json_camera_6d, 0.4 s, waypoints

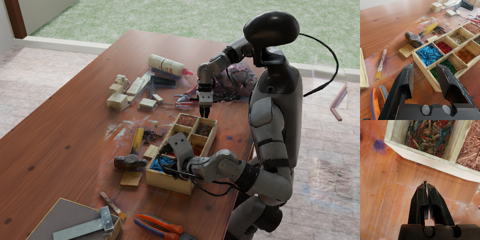R 91 -5 1367, 0 97 26, -100 0 1, 4. L -27 125 1028, -51 2 86, 80 -37 48, 39. Camera 837, 0 -80 -59
{"right": {"position": [0.091, -0.005, 1.367], "rotation": [-0.007, 0.260, -0.966, -1.000, -0.004, 0.006], "gripper": 0.004}, "left": {"position": [-0.027, 0.125, 1.028], "rotation": [-0.327, -0.930, -0.169, 0.797, -0.368, 0.479], "gripper": 0.039}}

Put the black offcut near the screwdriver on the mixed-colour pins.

{"right": {"position": [0.102, -0.018, 1.353], "rotation": [-0.001, 0.244, -0.970, -1.000, 0.004, 0.002], "gripper": 0.000}, "left": {"position": [-0.027, 0.125, 1.028], "rotation": [-0.327, -0.930, -0.168, 0.798, -0.367, 0.479], "gripper": 0.040}}
